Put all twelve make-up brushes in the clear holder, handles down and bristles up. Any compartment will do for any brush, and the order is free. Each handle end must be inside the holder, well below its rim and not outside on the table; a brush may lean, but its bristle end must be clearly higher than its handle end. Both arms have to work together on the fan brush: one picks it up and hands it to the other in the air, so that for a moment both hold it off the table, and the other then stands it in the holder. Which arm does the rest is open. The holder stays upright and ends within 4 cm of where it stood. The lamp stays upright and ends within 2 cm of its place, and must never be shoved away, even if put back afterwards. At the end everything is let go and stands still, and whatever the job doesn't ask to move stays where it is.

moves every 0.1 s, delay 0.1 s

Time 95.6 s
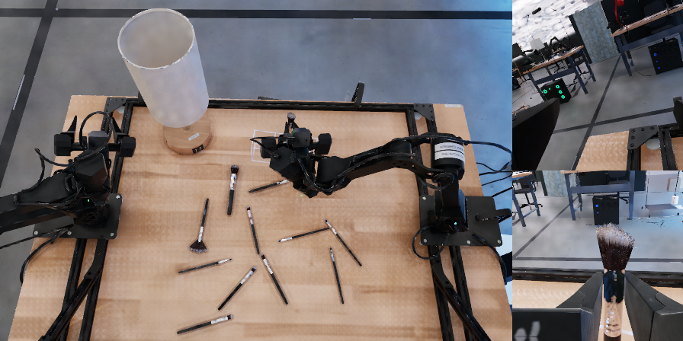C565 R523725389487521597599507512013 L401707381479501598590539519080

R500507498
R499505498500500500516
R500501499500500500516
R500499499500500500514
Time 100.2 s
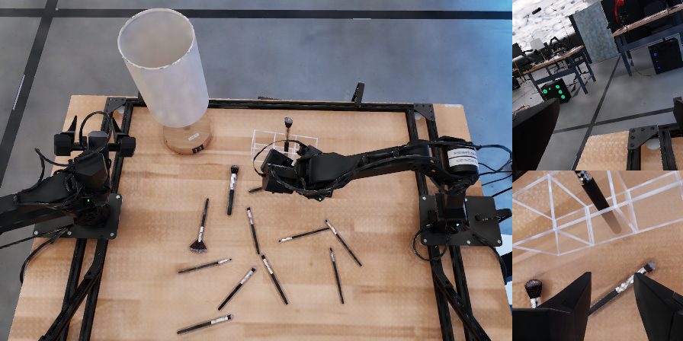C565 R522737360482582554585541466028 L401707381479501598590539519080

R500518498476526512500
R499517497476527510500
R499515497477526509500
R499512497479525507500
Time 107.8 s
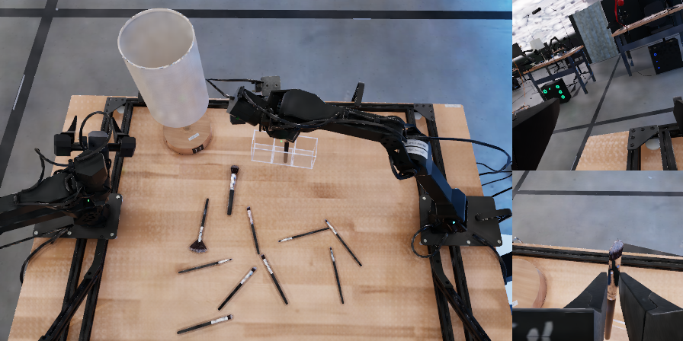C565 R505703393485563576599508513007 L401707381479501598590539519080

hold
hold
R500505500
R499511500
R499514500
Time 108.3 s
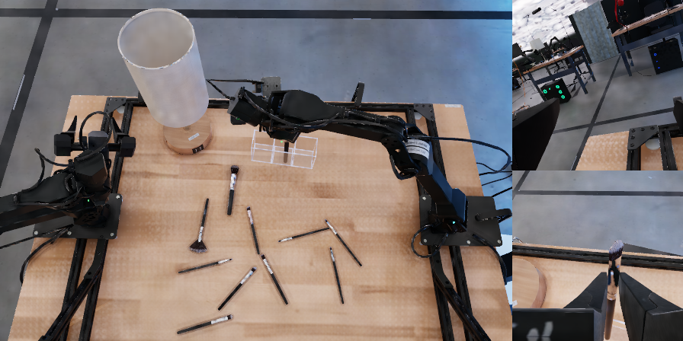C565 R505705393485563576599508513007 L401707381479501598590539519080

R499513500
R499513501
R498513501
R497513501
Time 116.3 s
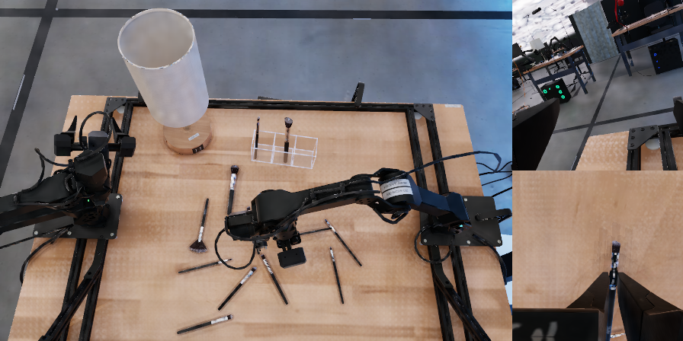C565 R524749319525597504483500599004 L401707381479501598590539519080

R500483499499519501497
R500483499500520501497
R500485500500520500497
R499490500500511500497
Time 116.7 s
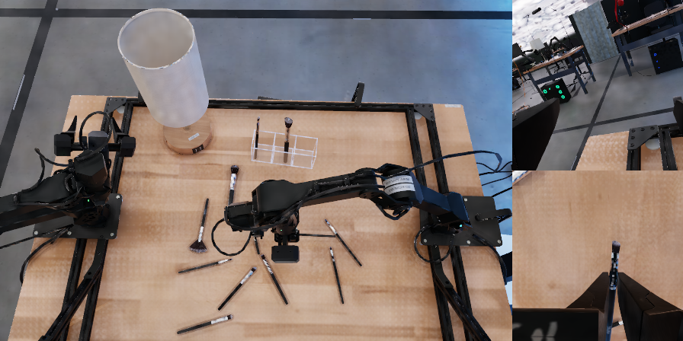C565 R524743319525597498510500599004 L401707381479501598590539519080

R499495500500504500497
hold
hold
hold
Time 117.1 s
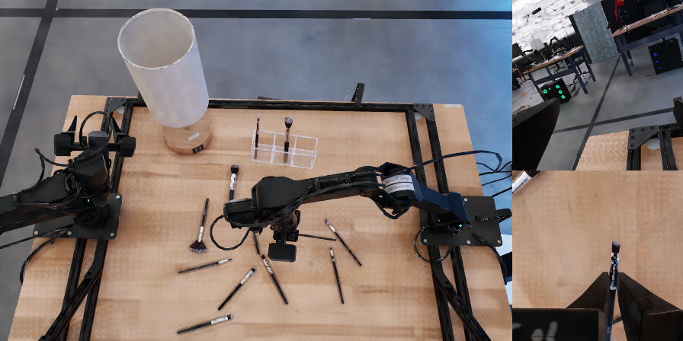C565 R524742318525597497513500599004 L401707381479501598590539519080

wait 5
R499499505501501502497
R496496515505505505497
R493492530511510510497
R490487544516516515497
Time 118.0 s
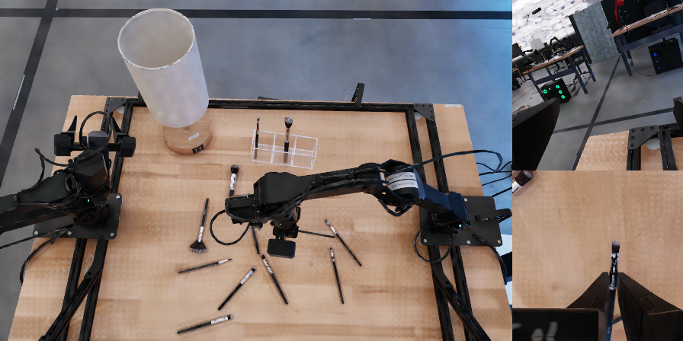C565 R523740324518598502520494598004 L401707381479501598590539519080

R490481556520521519497
R492474566523526522497
R498467572524530526497
R505462574524533528497
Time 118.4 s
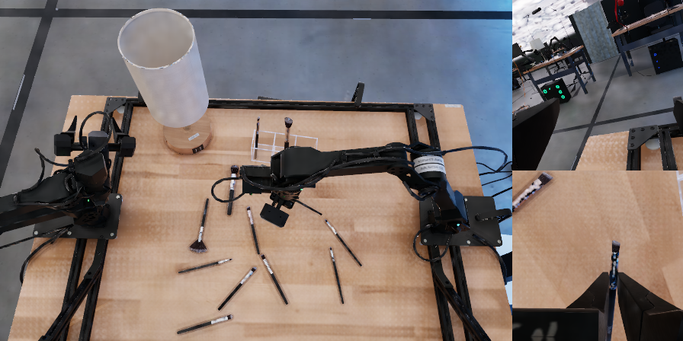C565 R520730349494595531556477580004 L401707381479501598590539519080

R514458572524534529497
R523457567523534530497
R530458559521532529497
R533461549519528526497
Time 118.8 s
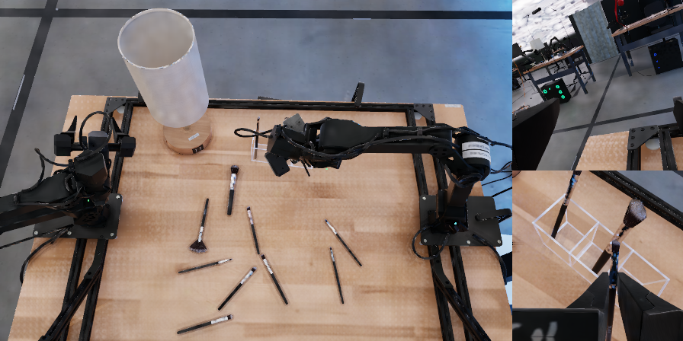C565 R528713376481573566591489539004 L401707381479501598590539519080

R532467539516524522497
R527476527512518517497
R517486515507511511497
R507495505502504504497
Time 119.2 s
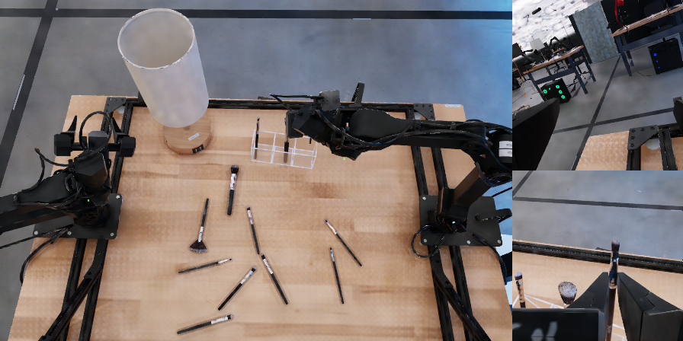C565 R538703388485555582599508513004 L401707381479501598590539519080

R502499501
hold
hold
hold
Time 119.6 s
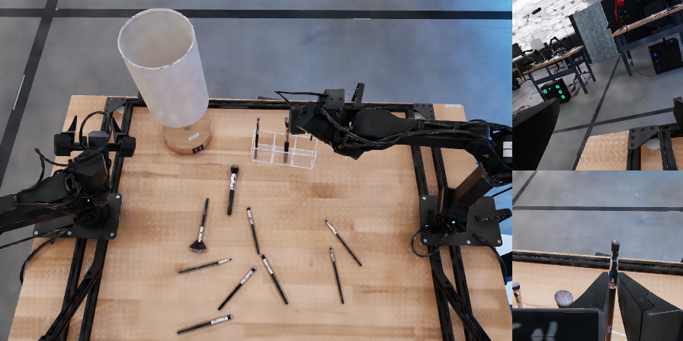C565 R539702388485555582599508513005 L401707381479501598590539519080

hold
R499505500
R500511500
R500514500
R500514500
R501515500
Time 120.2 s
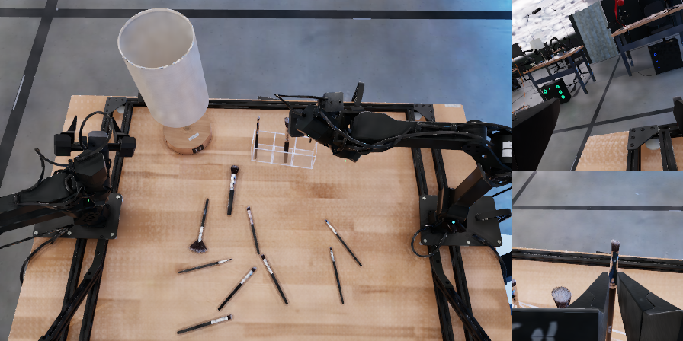C565 R539706388485555582599508513004 L401707381479501598590539519080

R501514500
R502514501
R502514501
R503515501
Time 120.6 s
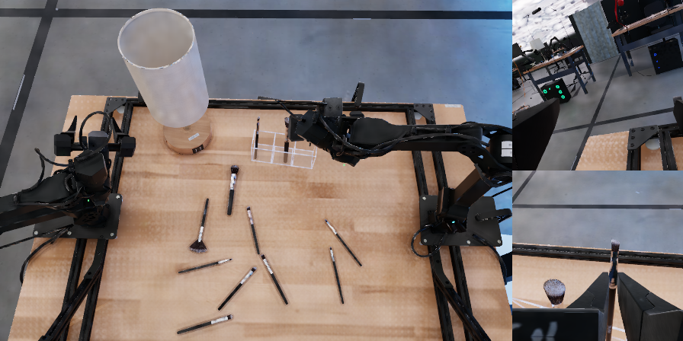C565 R539711388485555582599508513004 L401707381479501598590539519080

R502514500
R502514500
R501514500
R501515499
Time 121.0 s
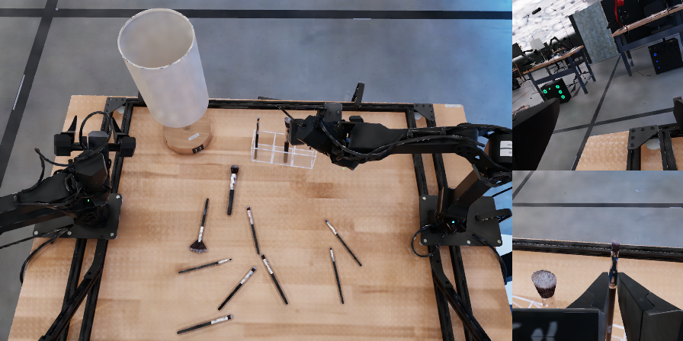C565 R540717389485555582599508513005 L401707381479501598590539519080

R501515498
R500514497
R500513495
R500513496
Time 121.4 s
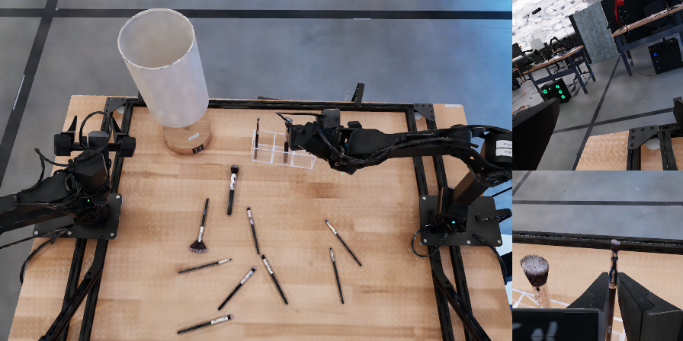C565 R540722387485555582599508513005 L401707381479501598590539519080

R500514496
R499512496
R500509497
R500505499500501500515
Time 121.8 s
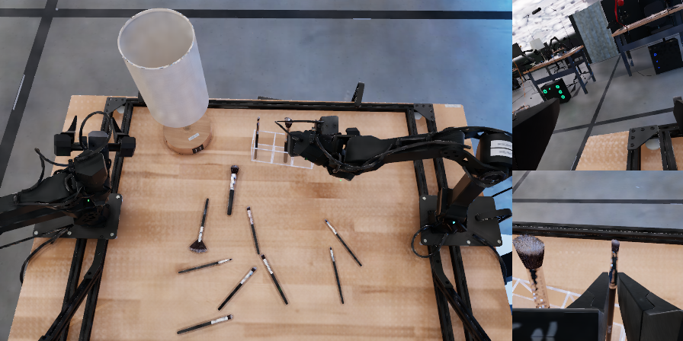C565 R540726386485555582599508513005 L401707381479501598590539519080

R501502500500501500515
R500500500500500500511
hold
hold
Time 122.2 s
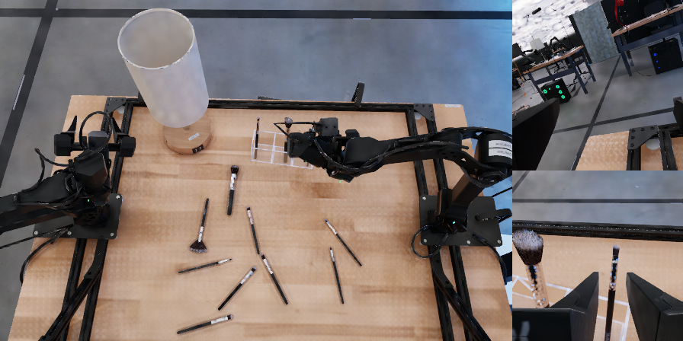C565 R540727386485555582599508513017 L401707381479501598590539519080

hold
hold
R501496497
R501491493
R501489491500500500506
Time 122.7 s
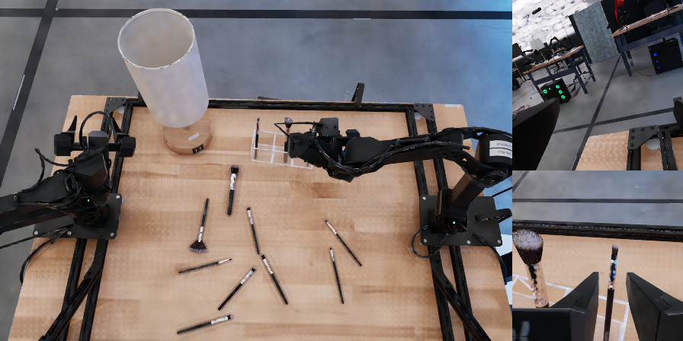C565 R540726384485556582599508513017 L401707381479501598590539519080

R501488492501500500506
R501488492
R501488492
R502488492
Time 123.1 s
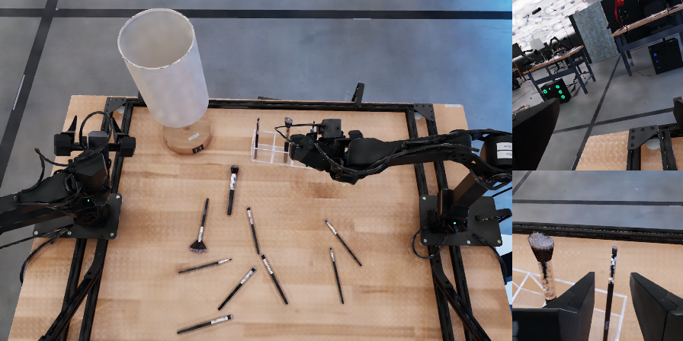C565 R541721381485555582599507513023 L401707381479501598590539519080

R502488491
R501488491
R501489492
R500493496
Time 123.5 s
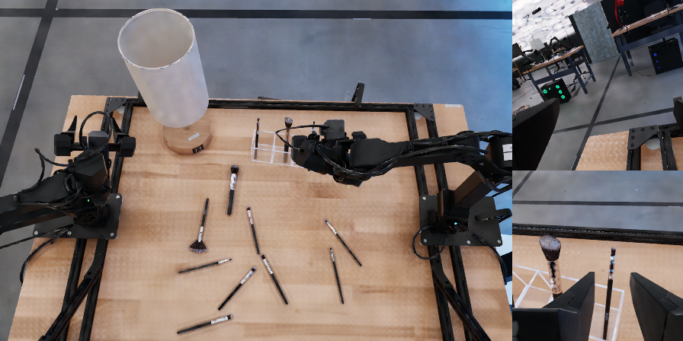C565 R541716378485555582599507513023 L401707381479501598590539519080

R500497499
hold
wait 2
R499502498498500500500
R498509494495498497500
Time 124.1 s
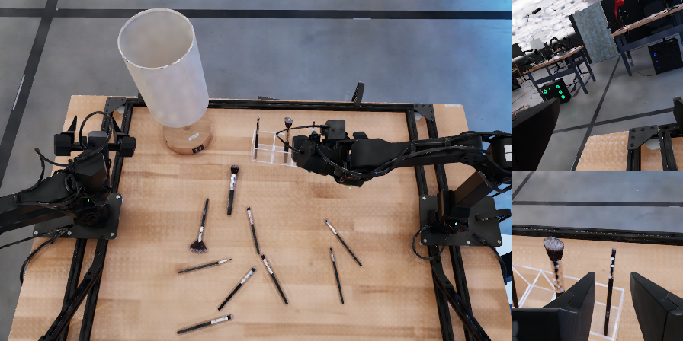C565 R541716377485555582599508513023 L401707381479501598590539519080

R497517489491494494500
R497526483487491491500
R498533477483489488500
R500537471479488486500
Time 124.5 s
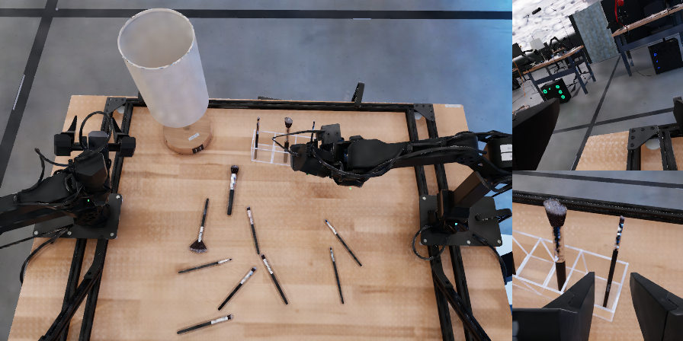C565 R540725371484570570598500522023 L401707381479501598590539519080

R503538465476487485500
R507537459474487484500
R511535455472487484500
R514530453471488485500
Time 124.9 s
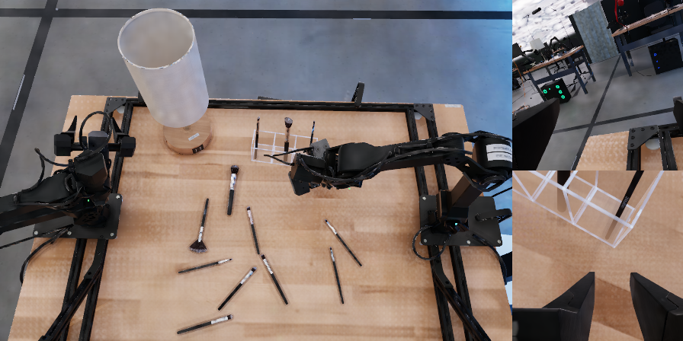C565 R542738358491590543592491538023 L401707381479501598590539519080

R516525452471490485500
R517519453472492486500
R517512454473493488500
R516506459475495490500
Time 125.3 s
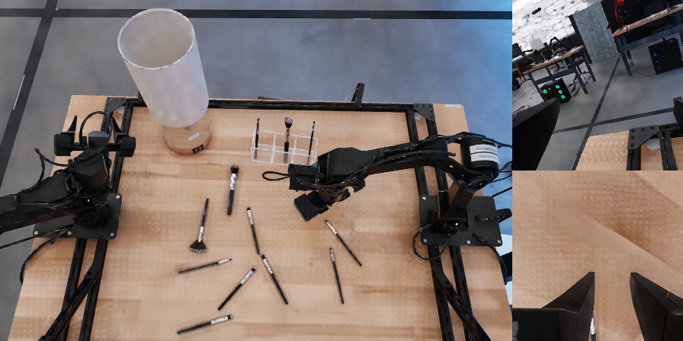C565 R549747339507600504585492553023 L401707381479501598590539519080

R514503464478496491500
R511500470482498493500
R508498478487499495500
R505498488492499496500
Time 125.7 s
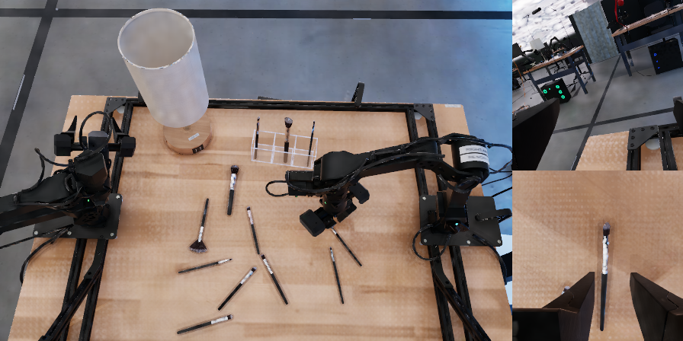C565 R554748324518595475582499557023 L401707381479501598590539519080

R501499495496499499500
hold
hold
hold
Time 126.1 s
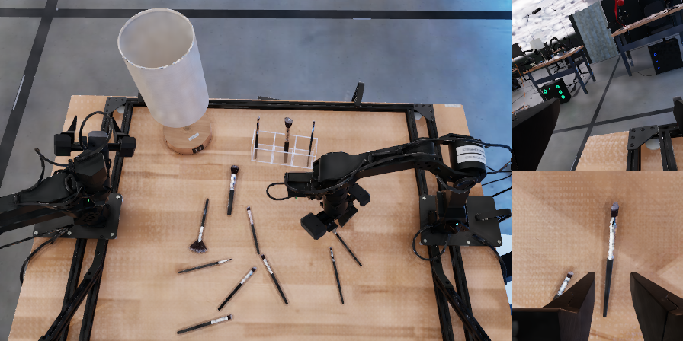C565 R555747323520594472581500558023 L401707381479501598590539519080

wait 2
R500505499
R500510500500501500500
R501513499
R501513499
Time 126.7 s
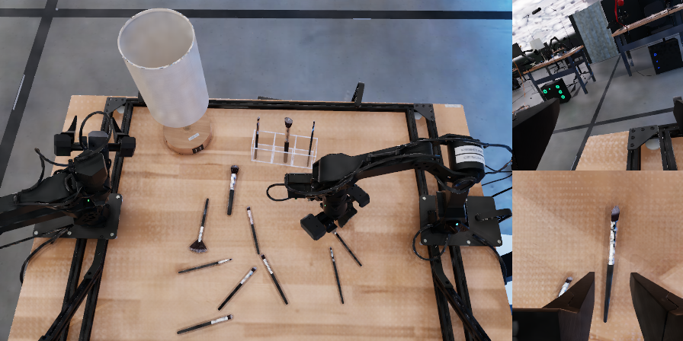C565 R555750323520594472582500558023 L401707381479501598590539519080

R500513499
R500512500
R500507500
R500505499
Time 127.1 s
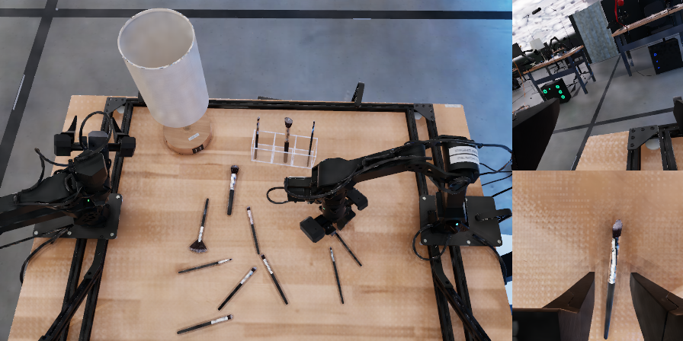C565 R555755323519594472582500558023 L401707381479501598590539519080

R499506499
R500504500500500499477
R501503500500500499477
R500500500500500500488
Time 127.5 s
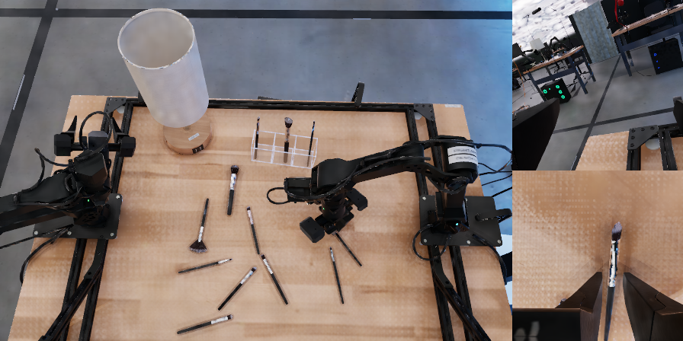C565 R556755323521594472582499558004 L401707381479501598590539519080

R500500500500500500500
R503500500
R502500500
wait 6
R500495500
R500490501
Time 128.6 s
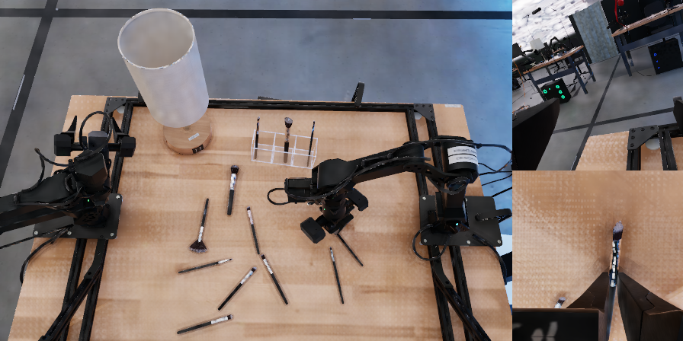C565 R556755323521594472582499558004 L401707381479501598590539519080

R500487500
R499486500500501501497
R498487500
R497487500
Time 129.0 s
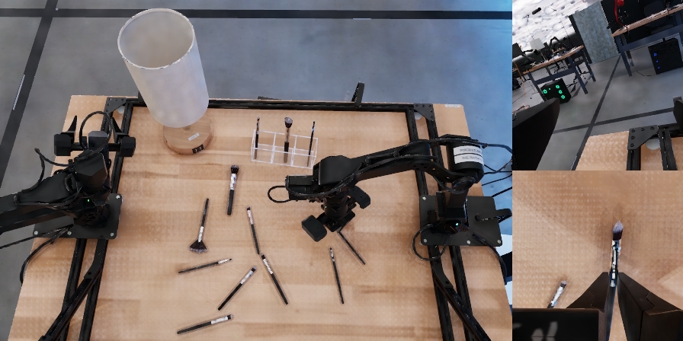C565 R556750323521594472582499558004 L401707381479501598590539519080

R498492500
R499496499
R500499499
hold
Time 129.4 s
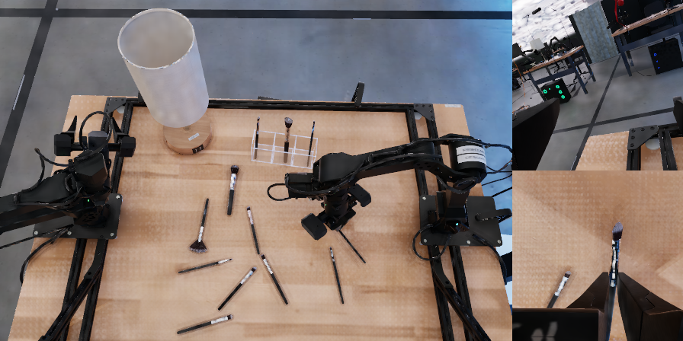C565 R555748323521594472582499558004 L401707381479501598590539519080

hold
R496499505502500503497
R486496518507500509497
R473491537515500517497
R462482555523502523497
R456470570529504527497
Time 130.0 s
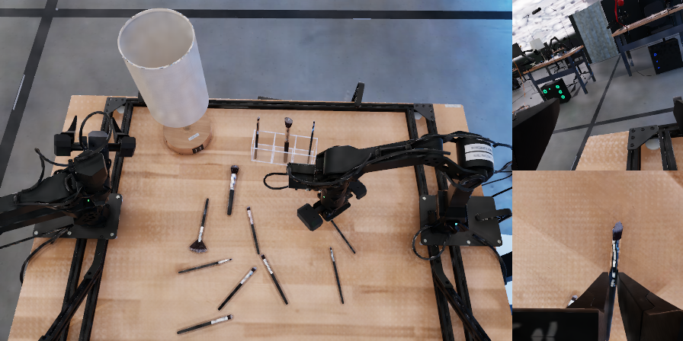C565 R546744336501599490582505557004 L401707381479501598590539519080

R458454581534507529497
R466439586536511529497
R479429584536515527497
R492424576533517524497
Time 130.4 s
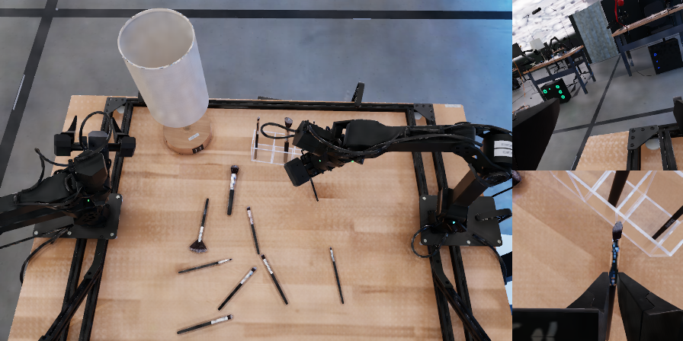C565 R532723369466586539586512550004 L401707381479501598590539519080

R503429564528517520497
R509442546521514515497
R508464527513509508497
R504485510505504503497
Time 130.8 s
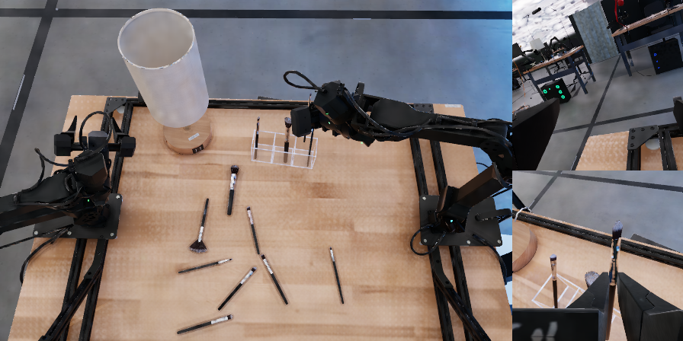C565 R534700389460561569591517537004 L401707381479501598590539519080

R501497502
hold
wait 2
R500506500
R499511499
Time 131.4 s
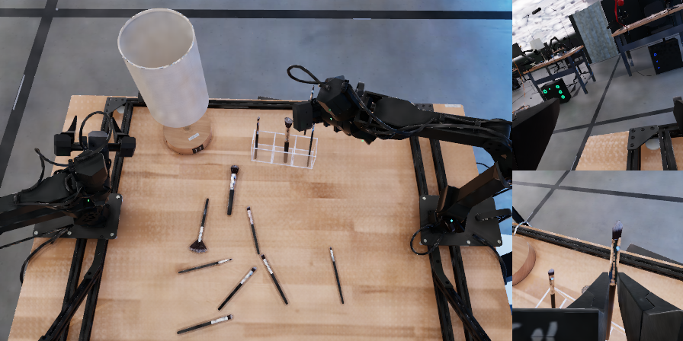C565 R534700389461560570591517537004 L401707381479501598590539519080

R500513500
R500514501
R499514501
R499513500
